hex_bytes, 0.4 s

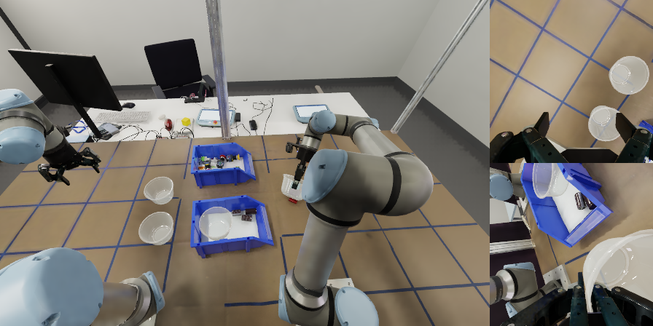R 211 701 506, -33 68 -66, 30 74 60, 7. L -568 552 438, -2 100 4, 82 0 58, 90. Camera 901, 0 74 68, 100 0 0

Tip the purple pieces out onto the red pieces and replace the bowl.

8007EA82B71F806802EC9800800800800800800000
